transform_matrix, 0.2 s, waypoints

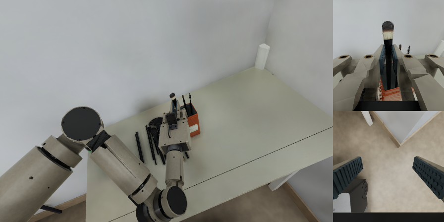R 411 -447 -234, 32 -3 -95, -2 -100 2, 76. L 663 214 190, 92 34 -17, 36 -93 10, 11. Base. Head 25 53. Camera 341 19 607, 53 39 -75, 35 -91 -23
right matrix: 0.947 -0.022 0.320 0.411 -0.014 -1.000 -0.028 -0.447 0.320 0.022 -0.947 -0.234; gripper: 0.076
left matrix: 0.123 0.363 0.924 0.663 0.153 -0.927 0.344 0.214 0.981 0.099 -0.169 0.190; gripper: 0.011
base: 0.000 0.000 0.000
head: 0.436 0.922

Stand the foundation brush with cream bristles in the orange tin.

right matrix: 0.947 -0.022 0.319 0.411 -0.014 -1.000 -0.028 -0.447 0.320 0.022 -0.947 -0.234
left matrix: 0.122 0.362 0.924 0.663 0.153 -0.927 0.343 0.214 0.981 0.099 -0.169 0.179; gripper: 0.000
head: 0.433 0.921
